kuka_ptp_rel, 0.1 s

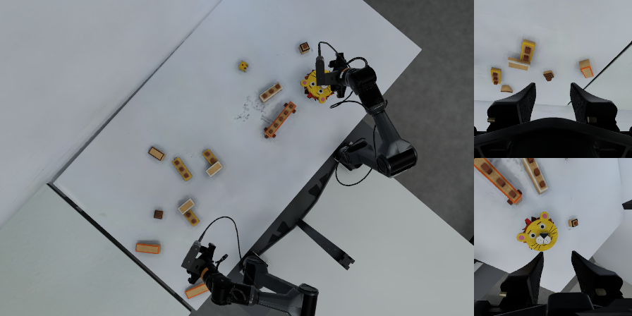R joints -25 71 -68 -1 68 -73, 264 -420 197, 30 -21 -93, 71 -61 37, 51. L joints 30 48 -41 -16 53 27, 212 369 167, 55 11 -83, -19 98 0, 50. Camera 284 52 1340, 3 -3 -100, -75 -66 0

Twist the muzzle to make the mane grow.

R: PTP_REL {A1 0.10, A2 0.13, A3 0.00, A4 -0.13, A5 0.07, A6 4.02}
R: GRIP(50.7)
L: GRIP(50.1)
